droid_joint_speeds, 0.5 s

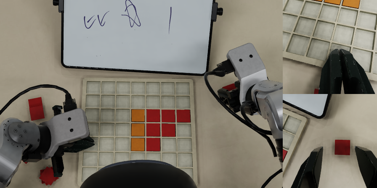R joints -40 -46 11 4 37 76 14, 352 -198 31, 52 22 -83, 37 -93 -1, 46. L joints -29 45 -29 -5 -11 28 -58, 260 79 14, 14 -70 -70, -98 -18 -1, 2. Camera -4 7 864, 39 -3 -92, -4 -100 2

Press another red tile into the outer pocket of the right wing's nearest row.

[0.02, -0.01, 0.03, 0.09, 0.10, -0.12, -0.12, 0.44, 0.00, 0.00, 0.00, 0.00, 0.00, 0.00, 0.00, 0.97]
